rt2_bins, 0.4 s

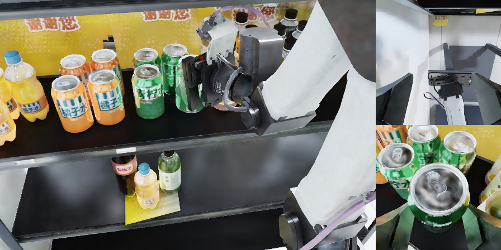R 368 -126 94, 84 49 -21, 50 -86 0, 65. L 188 276 311, 46 1 -89, 2 -100 0, 87. Camera -164 -32 486, 72 -11 -69, -16 -99 0

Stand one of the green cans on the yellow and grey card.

0 94 147 132 131 124 106 186 128 128 128 128 128 128 0
